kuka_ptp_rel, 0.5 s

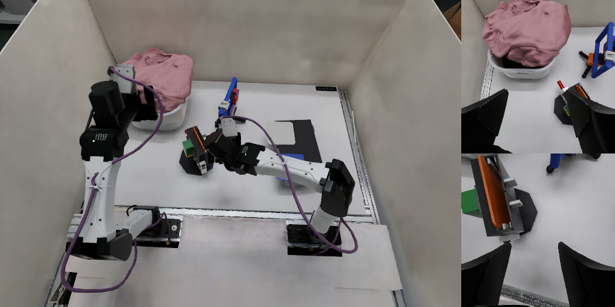R joints 65 98 81 -32 35 40, 254 61 189, 75 25 -61, 25 -96 -9, 67. L joints 0 59 83 -45 -1 1, 298 313 390, 94 2 -35, 2 -100 -1, 85. Camera -200 26 988, 49 0 -87, 4 -100 2

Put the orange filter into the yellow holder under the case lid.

R: PTP_REL {A1 0.59, A2 1.99, A3 1.33, A4 3.28, A5 -1.95, A6 -5.29}
R: GRIP(67.5)
L: GRIP(84.6)
